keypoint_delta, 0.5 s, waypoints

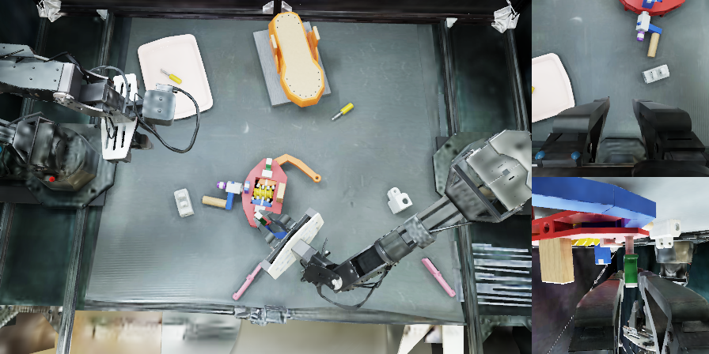R -6 853 161, -65 48 58, -67 0 -74, 11. L -213 738 292, 32 95 0, -2 0 -100, 24. Camera 937, 1 96 28, 100 -1 0

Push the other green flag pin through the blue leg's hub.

R500516501496503493511504510 L500500501501499494501500503
